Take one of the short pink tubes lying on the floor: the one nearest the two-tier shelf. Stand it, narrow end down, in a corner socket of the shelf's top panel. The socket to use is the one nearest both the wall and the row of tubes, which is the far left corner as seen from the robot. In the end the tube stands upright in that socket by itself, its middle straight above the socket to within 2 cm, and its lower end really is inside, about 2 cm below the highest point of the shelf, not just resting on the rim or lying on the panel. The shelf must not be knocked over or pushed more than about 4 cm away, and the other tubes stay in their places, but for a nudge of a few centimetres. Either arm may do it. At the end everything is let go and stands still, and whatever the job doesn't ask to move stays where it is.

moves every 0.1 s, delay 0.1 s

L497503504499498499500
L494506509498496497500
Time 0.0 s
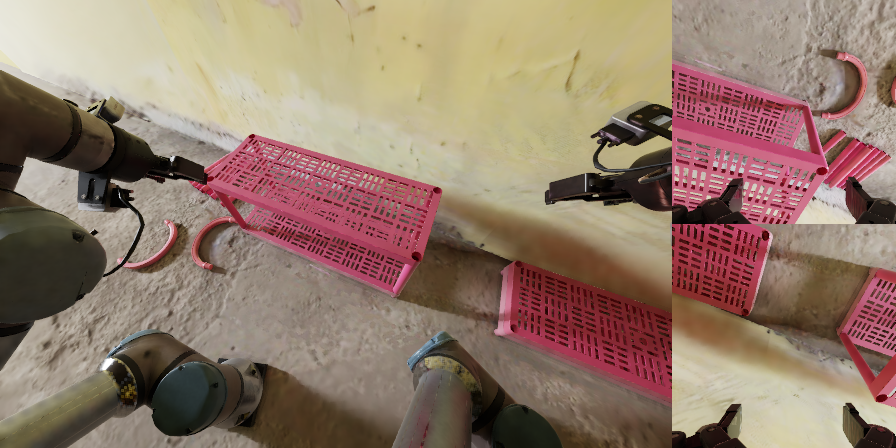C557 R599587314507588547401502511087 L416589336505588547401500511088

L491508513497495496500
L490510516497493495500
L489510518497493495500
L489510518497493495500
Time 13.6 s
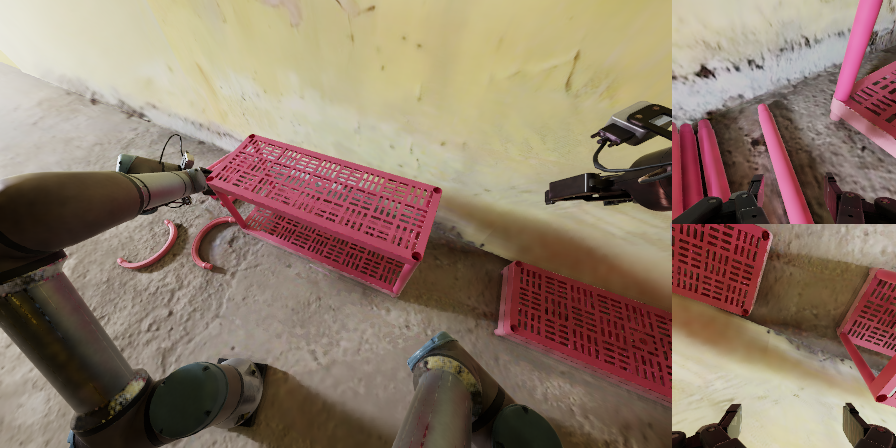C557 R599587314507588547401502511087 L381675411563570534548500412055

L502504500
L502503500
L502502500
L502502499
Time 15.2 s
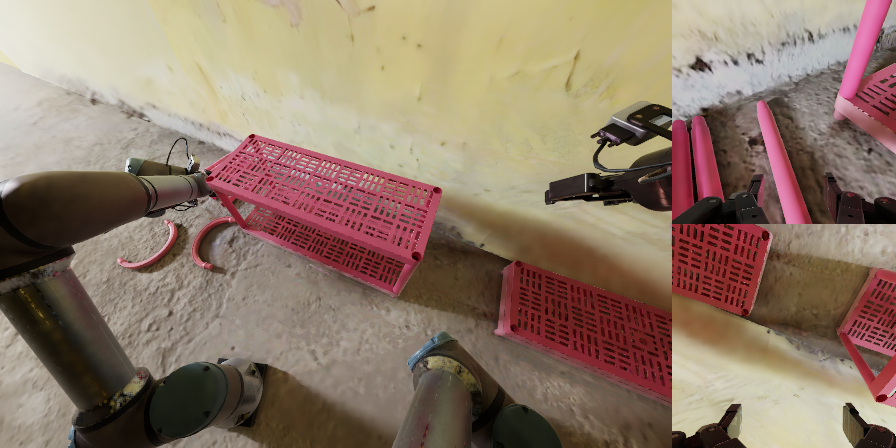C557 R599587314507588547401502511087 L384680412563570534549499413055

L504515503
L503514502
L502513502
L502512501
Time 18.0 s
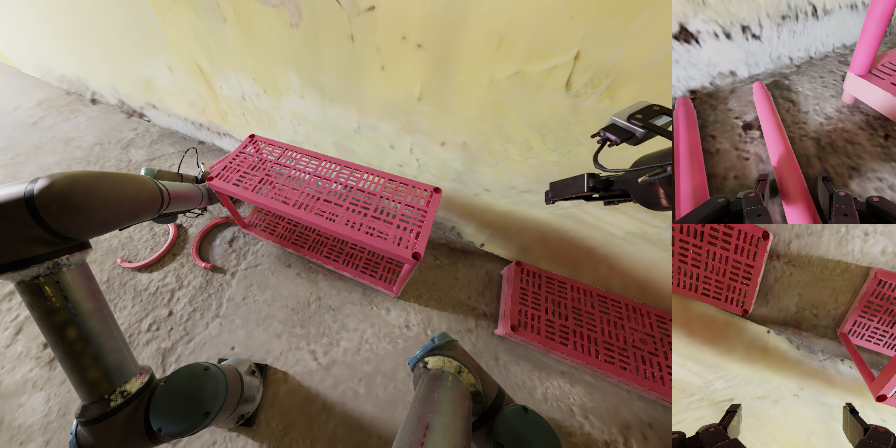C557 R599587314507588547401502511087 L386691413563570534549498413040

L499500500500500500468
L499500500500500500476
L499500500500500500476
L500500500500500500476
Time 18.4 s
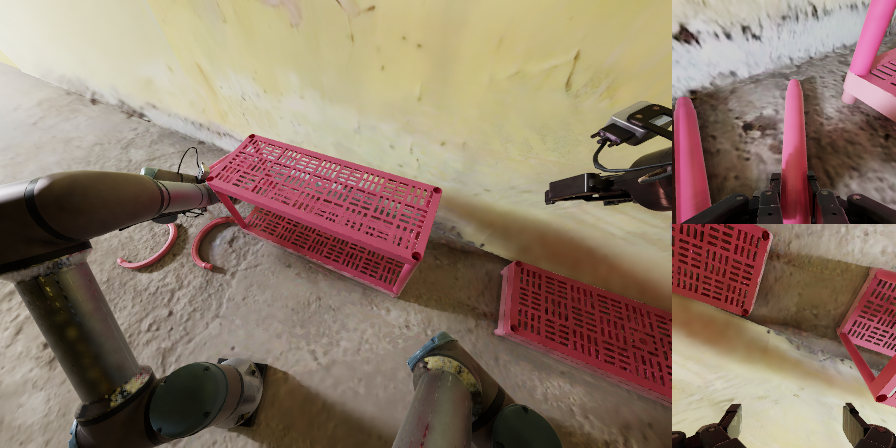C557 R599587314507588547401502511087 L386691413563570534549498413025

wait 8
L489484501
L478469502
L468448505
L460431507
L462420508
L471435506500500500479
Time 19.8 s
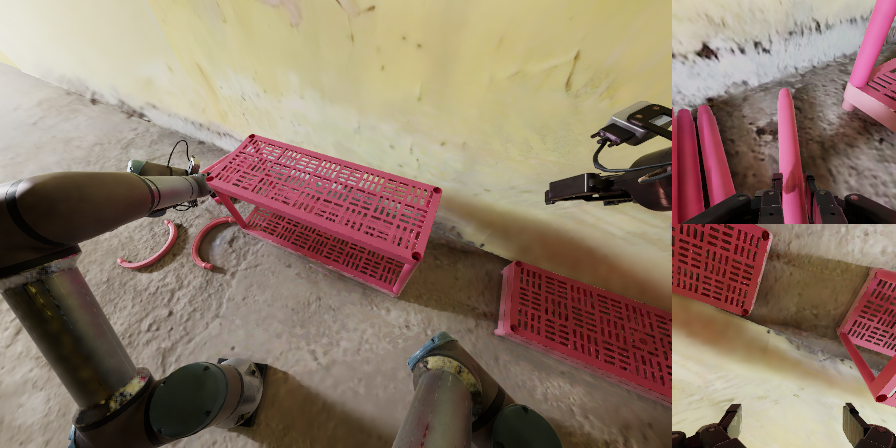C557 R599587314507588547401502511087 L380681414563570533549498413019

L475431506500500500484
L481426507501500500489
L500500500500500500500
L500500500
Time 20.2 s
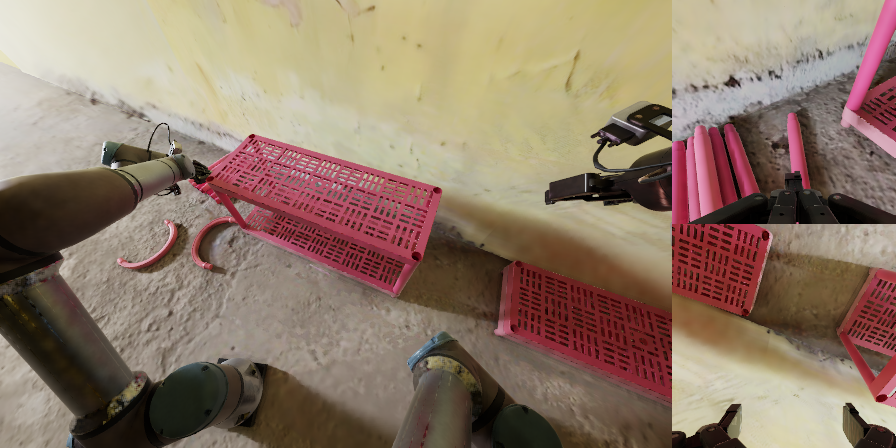C557 R599587314507588547401502511087 L374665416563570533549498413000

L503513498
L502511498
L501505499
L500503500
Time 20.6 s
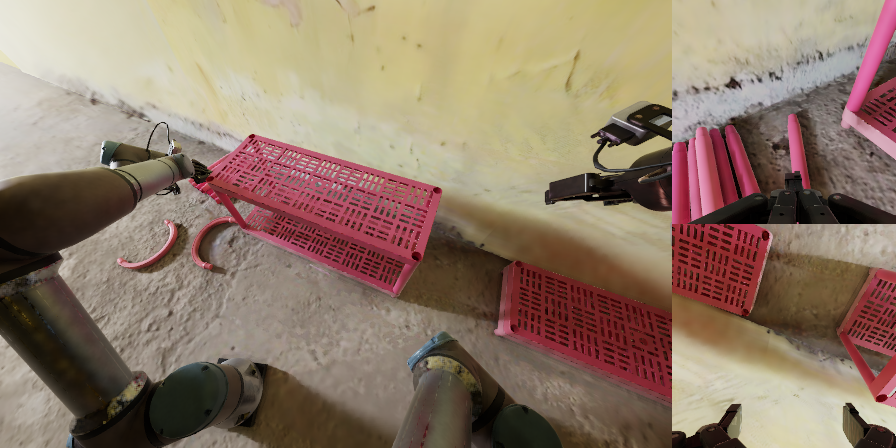C557 R599587314507588547401502511087 L374666416563570534549498413000

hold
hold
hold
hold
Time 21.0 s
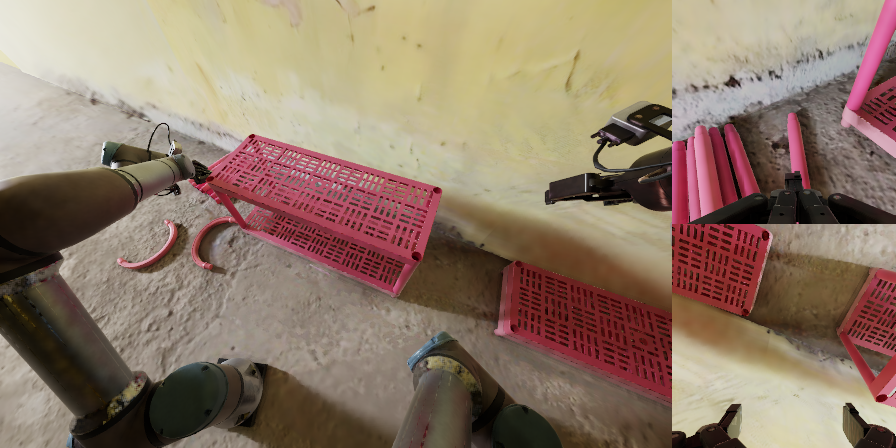C557 R599587314507588547401502511087 L374667416563570533549498413000

hold
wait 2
L504503500500499501540
L508508499500499502540
L511511499499498502540
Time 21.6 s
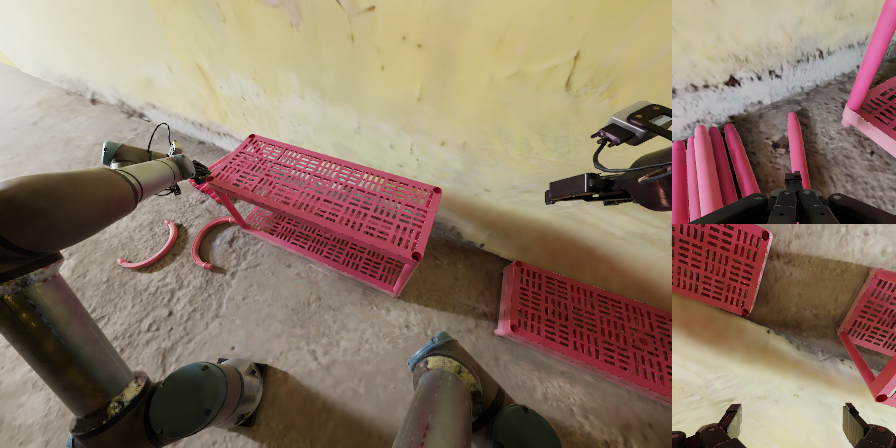C557 R599587314507588547401502511087 L374667416563570534549498413000

L512515498499498502540
L512516498499498502537
L512518498499498503523
L512519498500498503509
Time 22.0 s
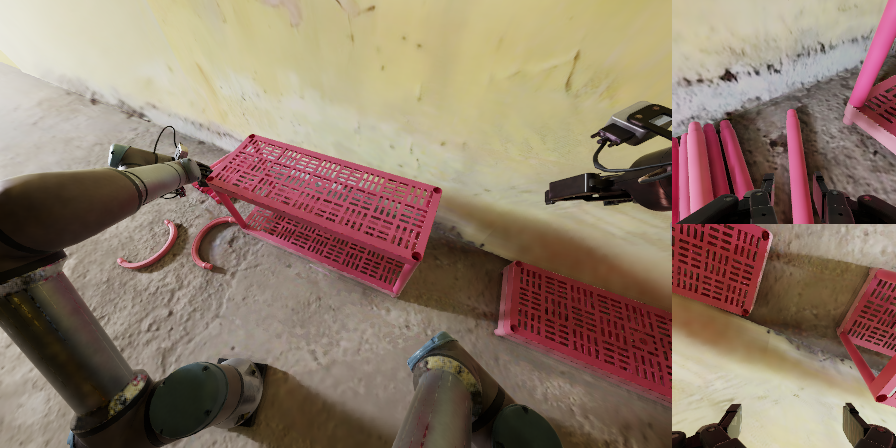C557 R599587314507588547401502511087 L377671415561572534550498414039

L511521498500498503505
L510522498499498502500
L509523498499498502500
L509523498
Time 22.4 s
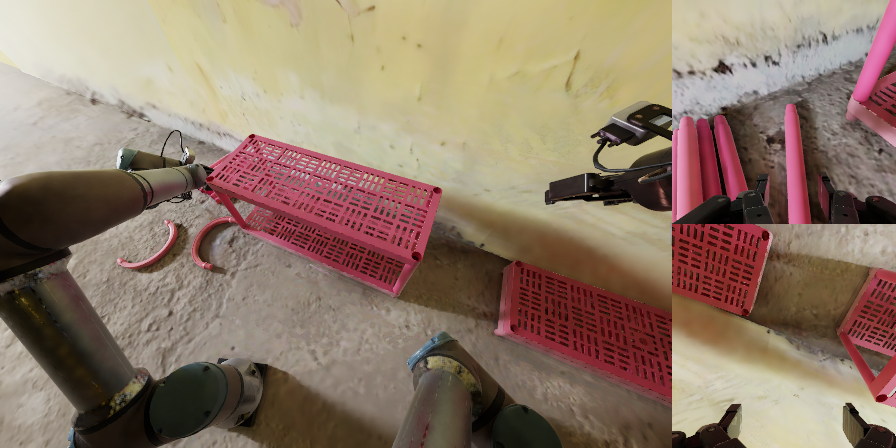C557 R599587314507588547401502511087 L379675415559573535552499414046

L507519499
L506518499499499501500
L505517499
L504517499
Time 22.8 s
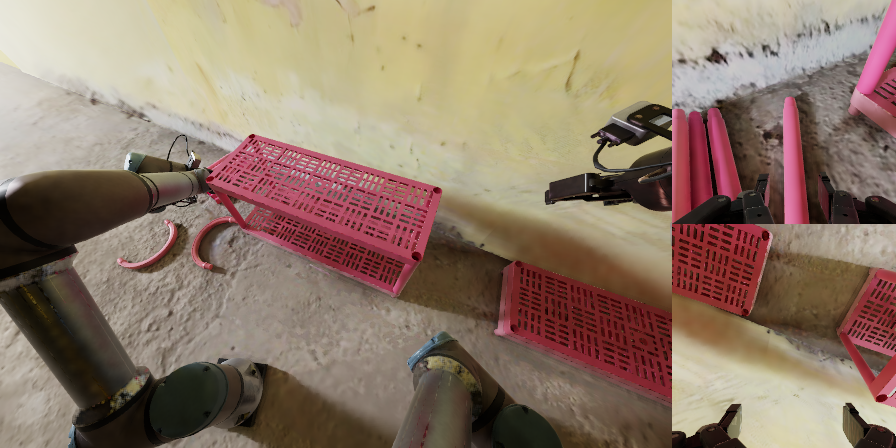C557 R599587314507588547401502511087 L381680415558574535553499415046

L503516498
L503515498
L503514498500499501500
L503513499
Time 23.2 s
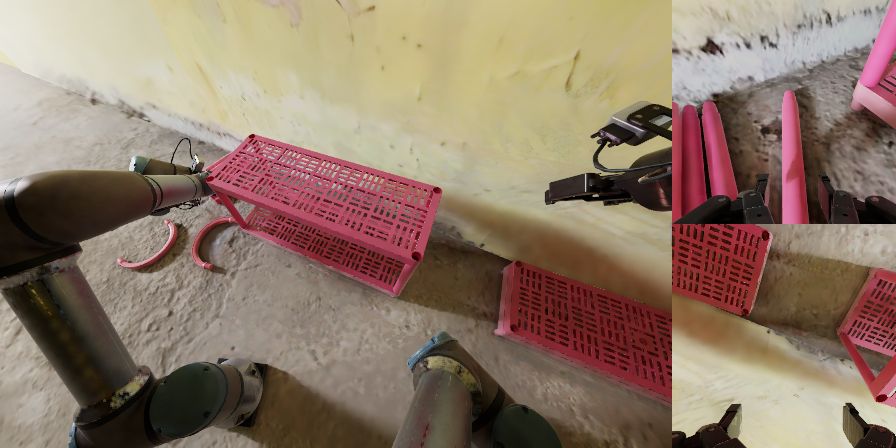C557 R599587314507588547401502511087 L382684415557574535553499415046

L502510499
L502510499
L501509499
L501509499
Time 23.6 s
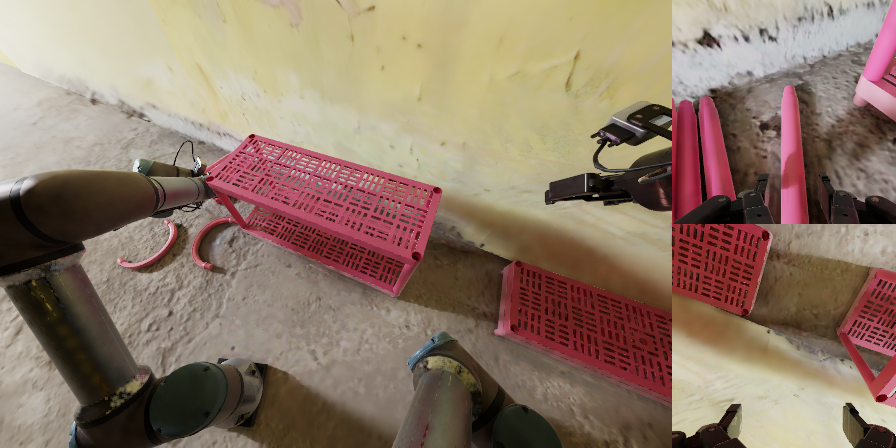C557 R599587314507588547401502511087 L382686415556575535553500415046

L501508499
L501508499
L501507499
L500507499
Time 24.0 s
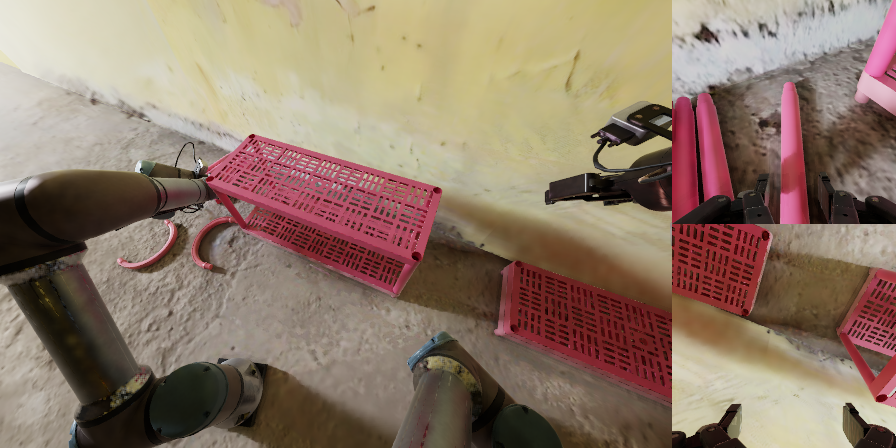C557 R599587314507588547401502511087 L383688415556575535554500416046

L500506499
L500506499
L500505499
L500505499
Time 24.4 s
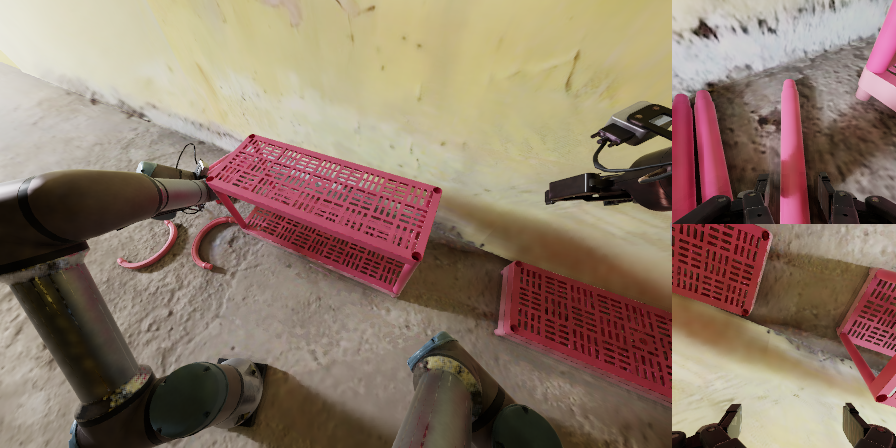C557 R599587314507588547401502511087 L383689415556575535554500416046

L500505499
L501505499
L501504499
L501504499
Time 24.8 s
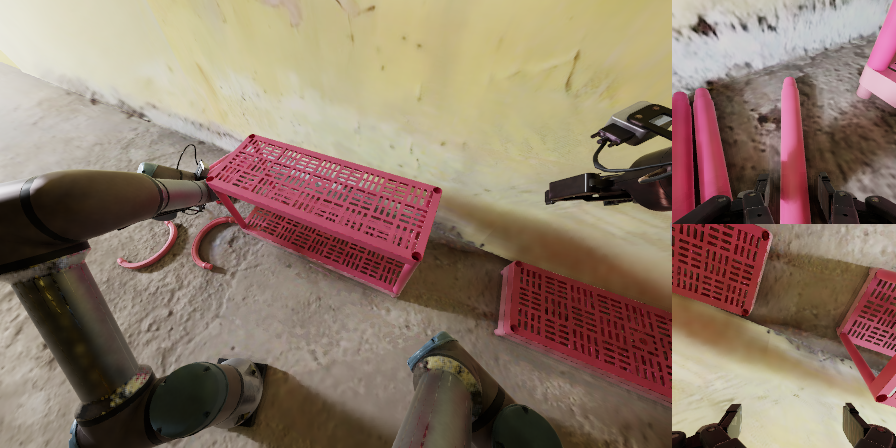C557 R599587314507588547401502511087 L383690415556575535554500416046

L501504499
L500505499
L500505498
L500504498
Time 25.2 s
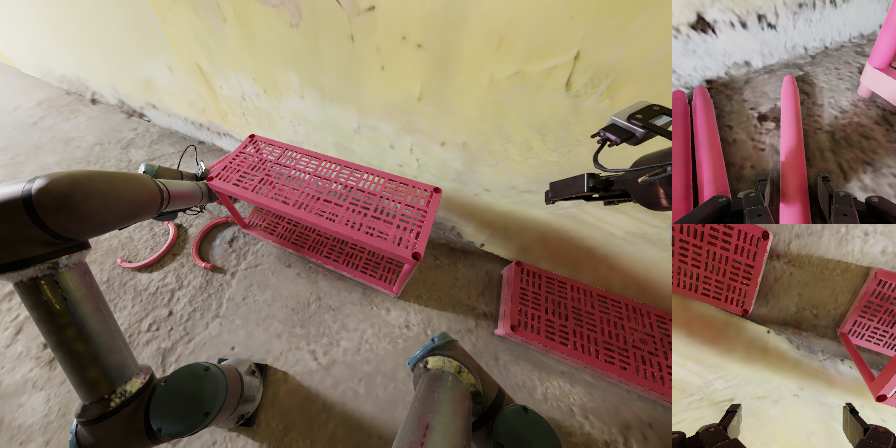C557 R599587314507588547401502511087 L383691415556575535554500416046

L500503498500500500460
L500502499500500500460
L500502499500500500460
hold
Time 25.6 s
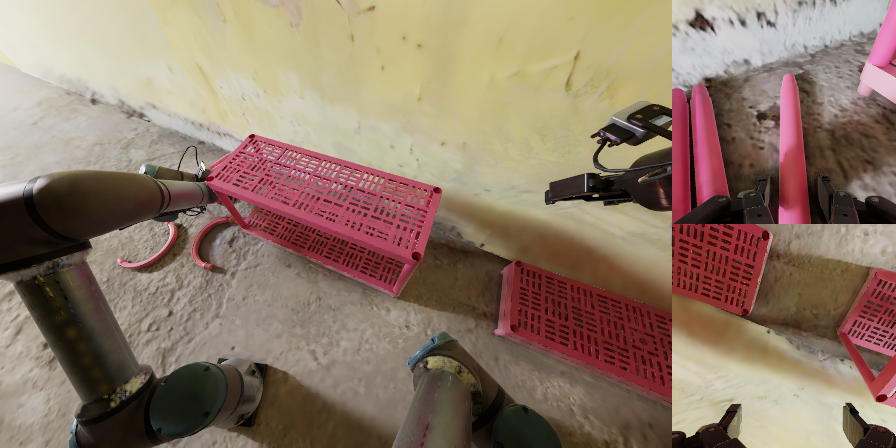C557 R599587314507588547401502511087 L383692415556575536554500416041

L500501499500500500464
L499499497499500500476
L499498497499500500476
L500498498499500500476
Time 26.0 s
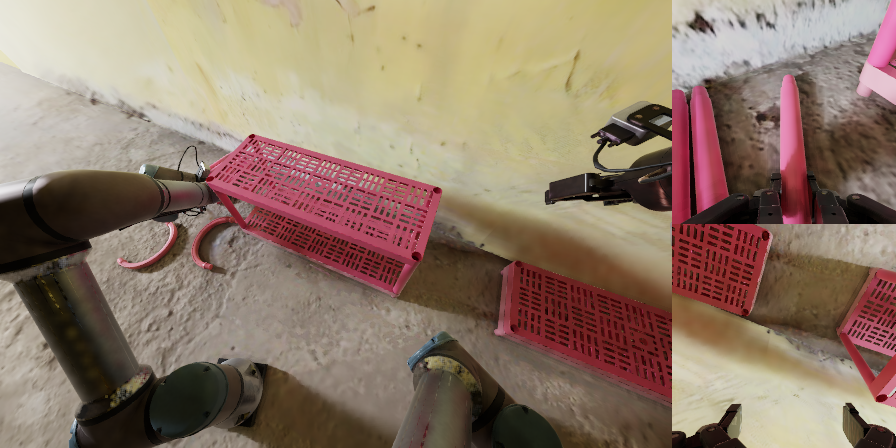C557 R599587314507588547401502511087 L383691415557574536553500415024

L499498499
L499498499
hold
hold
